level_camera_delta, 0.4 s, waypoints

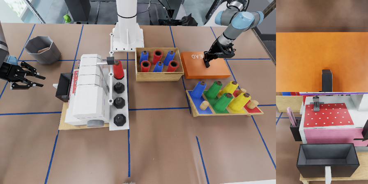R -457 519 286, 64 76 5, 8 0 -100, 40. L 534 638 553, 0 100 -1, -100 0 -4, 17. Camera 705, 4 91 42, 100 -5 0

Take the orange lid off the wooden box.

R500501500500499500499 L499506499501501500483
